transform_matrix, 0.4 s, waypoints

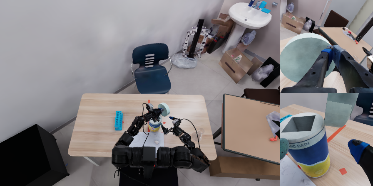R 323 -130 185, 74 65 -15, 64 -76 -12, 92. L 365 -92 290, 48 -88 2, -80 -43 43, 0. Camera -186 32 1369, 54 3 -84, 3 -100 -2
right matrix: 0.190 0.643 0.742 0.323 0.005 -0.756 0.654 -0.130 0.982 -0.120 -0.147 0.185; gripper: 0.092
left matrix: 0.366 -0.796 0.482 0.365 0.221 -0.429 -0.876 -0.092 0.904 0.427 0.019 0.290; gripper: 0.000

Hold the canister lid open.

right matrix: 0.197 0.577 0.793 0.336 -0.055 -0.801 0.596 -0.148 0.979 -0.161 -0.126 0.203
left matrix: 0.370 -0.793 0.484 0.361 0.212 -0.436 -0.875 -0.085 0.904 0.427 0.007 0.293
